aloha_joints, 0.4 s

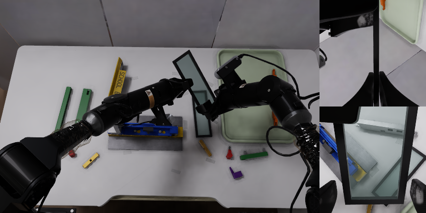R joints 11 92 -65 35 50 -50, 345 -143 203, 25 51 -82, 69 -69 -21, 81. L joints -38 107 -68 53 -23 75, 381 -78 239, 50 -80 -34, 25 50 -83, 5. Camera 32 2 929, 37 0 -93, 2 -100 1
[-0.664, 1.875, -1.182, 0.924, -0.402, 1.318, 0.05, 0.188, 1.607, -1.142, 0.613, 0.877, -0.877, 0.81]

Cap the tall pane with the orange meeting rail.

[-0.666, 1.873, -1.189, 0.918, -0.390, 1.316, 0.00, 0.127, 1.540, -1.186, 0.574, 0.998, -0.850, 0.82]
